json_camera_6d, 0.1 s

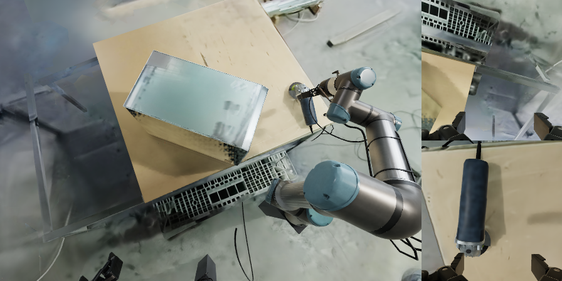R 483 -230 990, -11 -6 99, -95 30 -9, 88. L -314 355 573, -30 -10 95, -78 60 -18, 88. Camera 1075, 0 -29 -96
{"right": {"position": [0.483, -0.230, 0.990], "rotation": [0.294, 0.951, 0.093, -0.949, 0.302, -0.088], "gripper": 0.088}, "left": {"position": [-0.314, 0.355, 0.573], "rotation": [0.557, 0.790, 0.257, -0.775, 0.605, -0.181], "gripper": 0.088}}

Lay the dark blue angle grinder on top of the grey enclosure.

{"right": {"position": [0.541, -0.217, 1.053], "rotation": [0.225, 0.972, 0.061, -0.971, 0.229, -0.066], "gripper": 0.088}, "left": {"position": [-0.314, 0.355, 0.573], "rotation": [0.557, 0.790, 0.257, -0.775, 0.605, -0.181], "gripper": 0.088}}
